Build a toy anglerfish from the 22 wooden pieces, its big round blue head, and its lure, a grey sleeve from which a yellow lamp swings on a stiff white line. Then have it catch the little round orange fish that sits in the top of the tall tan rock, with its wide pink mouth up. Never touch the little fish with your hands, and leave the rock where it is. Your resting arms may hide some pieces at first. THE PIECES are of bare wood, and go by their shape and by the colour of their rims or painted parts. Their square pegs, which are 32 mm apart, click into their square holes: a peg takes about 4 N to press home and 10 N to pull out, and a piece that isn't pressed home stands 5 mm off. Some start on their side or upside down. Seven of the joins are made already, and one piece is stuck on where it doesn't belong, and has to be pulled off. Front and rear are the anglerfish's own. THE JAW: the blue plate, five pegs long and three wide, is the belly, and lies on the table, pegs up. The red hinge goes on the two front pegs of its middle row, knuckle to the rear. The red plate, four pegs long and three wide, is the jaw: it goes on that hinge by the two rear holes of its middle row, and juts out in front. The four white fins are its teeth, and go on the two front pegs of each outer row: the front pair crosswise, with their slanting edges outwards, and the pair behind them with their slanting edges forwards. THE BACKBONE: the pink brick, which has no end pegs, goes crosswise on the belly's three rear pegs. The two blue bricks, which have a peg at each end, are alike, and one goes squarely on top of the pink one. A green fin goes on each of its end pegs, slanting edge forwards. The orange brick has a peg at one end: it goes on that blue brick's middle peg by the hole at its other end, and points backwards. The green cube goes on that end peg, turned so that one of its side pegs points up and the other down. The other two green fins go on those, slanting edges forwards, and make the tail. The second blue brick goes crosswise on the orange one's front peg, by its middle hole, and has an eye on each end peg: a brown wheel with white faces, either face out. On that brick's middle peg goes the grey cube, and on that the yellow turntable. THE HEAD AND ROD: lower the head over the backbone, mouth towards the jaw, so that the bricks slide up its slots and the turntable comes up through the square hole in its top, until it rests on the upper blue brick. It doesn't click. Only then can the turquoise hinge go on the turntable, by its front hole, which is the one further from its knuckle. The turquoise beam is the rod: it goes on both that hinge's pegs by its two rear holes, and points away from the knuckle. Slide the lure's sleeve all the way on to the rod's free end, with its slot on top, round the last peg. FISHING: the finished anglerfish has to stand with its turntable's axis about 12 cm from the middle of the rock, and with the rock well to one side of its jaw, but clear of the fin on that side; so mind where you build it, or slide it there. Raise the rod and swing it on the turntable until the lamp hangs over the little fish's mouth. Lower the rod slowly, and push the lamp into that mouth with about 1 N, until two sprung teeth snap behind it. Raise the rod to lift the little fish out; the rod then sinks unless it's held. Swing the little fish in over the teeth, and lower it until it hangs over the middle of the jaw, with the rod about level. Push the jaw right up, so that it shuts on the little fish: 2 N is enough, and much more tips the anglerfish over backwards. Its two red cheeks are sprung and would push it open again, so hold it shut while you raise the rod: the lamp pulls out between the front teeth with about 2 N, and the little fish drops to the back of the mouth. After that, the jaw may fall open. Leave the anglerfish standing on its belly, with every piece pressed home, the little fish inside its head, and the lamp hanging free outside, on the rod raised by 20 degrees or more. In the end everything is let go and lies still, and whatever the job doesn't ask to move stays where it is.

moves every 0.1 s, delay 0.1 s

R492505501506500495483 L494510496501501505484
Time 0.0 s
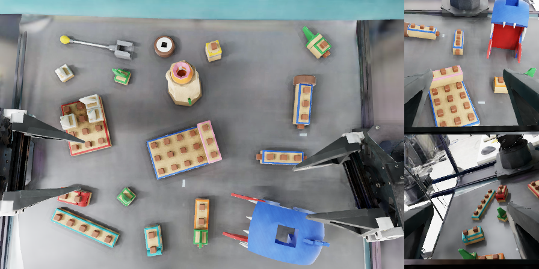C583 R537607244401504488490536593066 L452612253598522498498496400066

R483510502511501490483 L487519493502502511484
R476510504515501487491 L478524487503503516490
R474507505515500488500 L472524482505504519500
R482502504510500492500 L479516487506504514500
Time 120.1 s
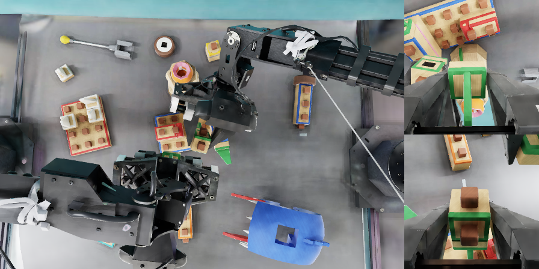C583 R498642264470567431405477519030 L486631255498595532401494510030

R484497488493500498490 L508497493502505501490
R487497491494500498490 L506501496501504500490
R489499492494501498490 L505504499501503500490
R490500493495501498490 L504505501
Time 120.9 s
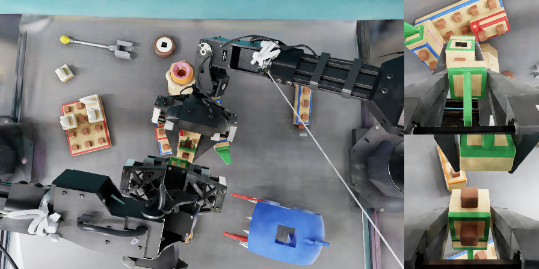C583 R491645258477560423403489521030 L489631253500594534402493519030

R493497494497500499490 L501507501
R495496495 L500505501
R495494497 L500504500
R496494498 L500503500
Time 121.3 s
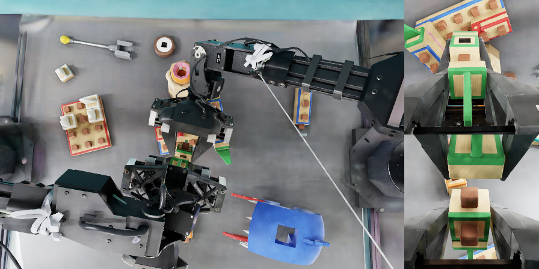C583 R489646257478559422403491521030 L489633253501594535402493520030

R496493497 L500503500
R497495497 L500503501
R498496498 L500502501
R499498499
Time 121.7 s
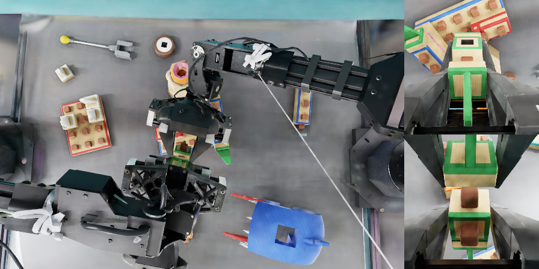C583 R489645256478558422403491521030 L489633253500594535402493520030

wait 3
L500501501
L500502502
L500503502
L500504502
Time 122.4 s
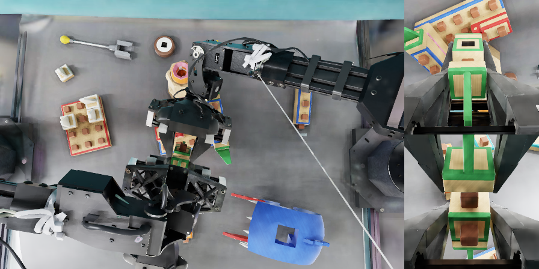C583 R488645256477558421403491521030 L489634253500594535402492520030

L500504502
L500504503
L500503503
L500501503
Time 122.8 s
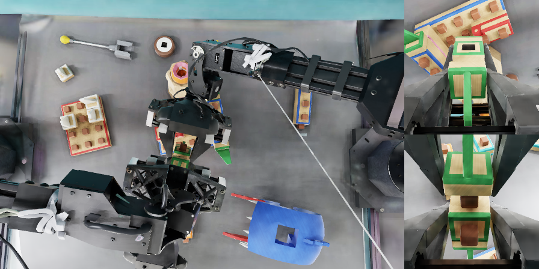C583 R488645256477558421403491521030 L489635253500594535403493521030

L500500503
L500500503
L500500503
L500500502
hold
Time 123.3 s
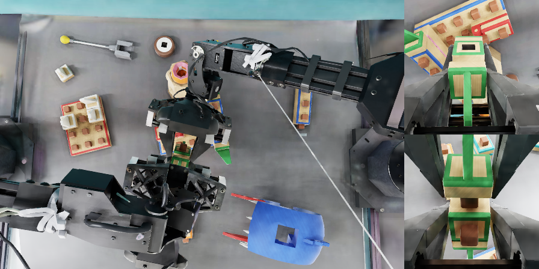C583 R488645256477558421403491521030 L489635254500594535402493521030

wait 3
L500500501
L500500502
L500500502
hold
hold
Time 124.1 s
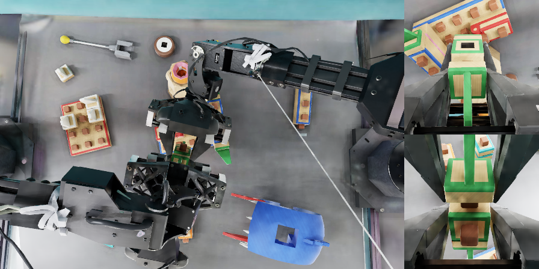C583 R488645256477558421403491521030 L489635254500594535402492520030

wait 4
L500501500
L499502500
L500502501
L500501501
L500502501
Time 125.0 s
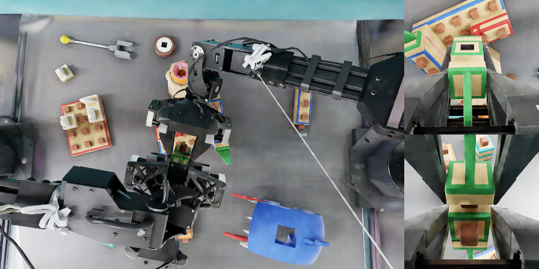C583 R488645256477558421403491521030 L489636254500594535402492520030

hold
L500502501
L500502502
L500502501
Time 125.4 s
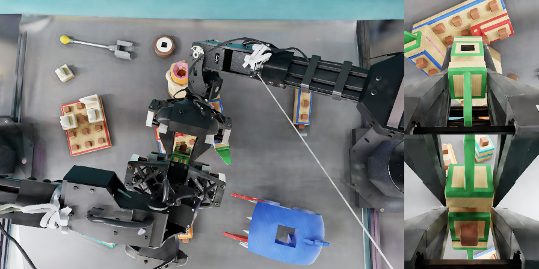C583 R488645256477558421403491521030 L489637255500594535402492521030

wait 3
R500497496499499500490 L499505504500499501490
R500493491499498501490 L498508509501498502490
R500489484498496502490 L497512514501497503490
R500486478498495502490 L496516519501496504490
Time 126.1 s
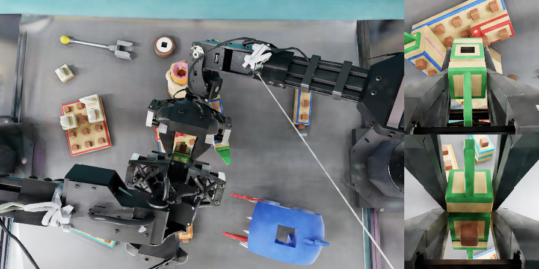C583 R488645256478557421403491521030 L489637255500594535402493521030

R500486479498495502490 L497515519501496503490
R499487480498495502490 L496514519501496503490
R499487479498495503490 L496513518501496503490
R498486479497496503490 L495513517501496504490
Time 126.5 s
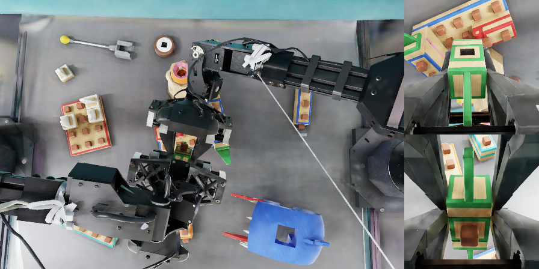C583 R489645256479558421402492521030 L490639256501594535402493521030

R498486479497496504490 L495512517501496504490
R498485479497496504490 L495512517501496504490
R498489484498497503490 L495509514501497503490
R498491488498498502490 L496507511501497503490
R498492490498499502490 L497506508501498502490
R498494492 L497504507
R498495495499499502490 L498503505501499502490
R498497497499500502490 L498501503
R498498499499501501490 L498500501500500501490
R499500501 L499500500
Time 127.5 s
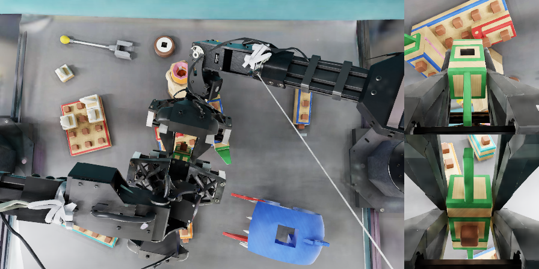C583 R489645256478558422403491521030 L489639256500594535402493521030

R500500500
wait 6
L501500500500500499519
L500500500500500500519
L500500500500500500516
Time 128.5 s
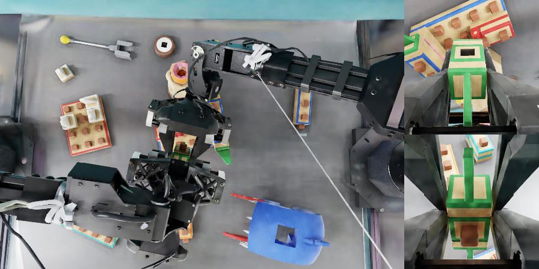C583 R488645256477557421403491521030 L489639256500594535403492521032

R501501502
R501502502
hold
hold
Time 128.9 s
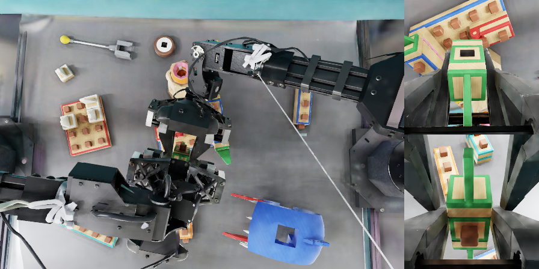C583 R488645256477557421403491522030 L489639256500594535403492521047

L500492496
L500485494
L501476490
L501471487
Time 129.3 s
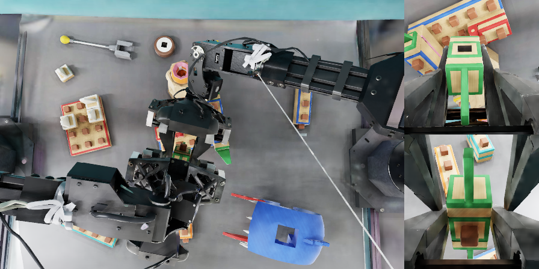C583 R488645256477557421403491521030 L489637256498594535402491520047

L501466481499501498500
L501463478498500498500
R507494503499507501490 L500480473494497498500
R514488505498512502490 L500501469491495498500
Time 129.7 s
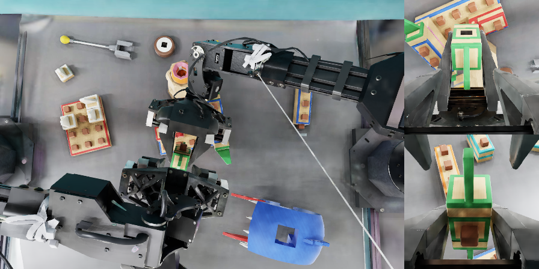C583 R489645256477557421403492522030 L489627251499594534402492519047

R519480510498518504490 L501516464490494498500
R521478513498520505490 L501522461490494498500
R514485509498514504490 L499516470493497499500
R515489508498514504490 L498524477493497500500
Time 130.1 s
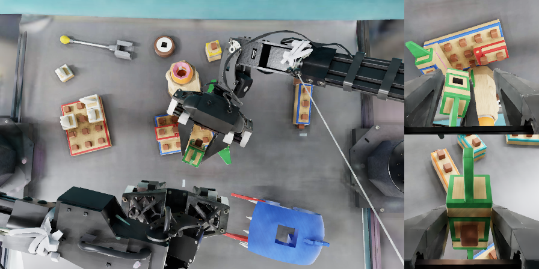C583 R496641259461554426409490540030 L490631241499597524401496511047

R519490508498516504490 L499532482492495499500
R516490507498513503490 L499528488494496500500
R517491510498514503490 L499529490493496499500
R520493510497516503490 L499534491492495499500
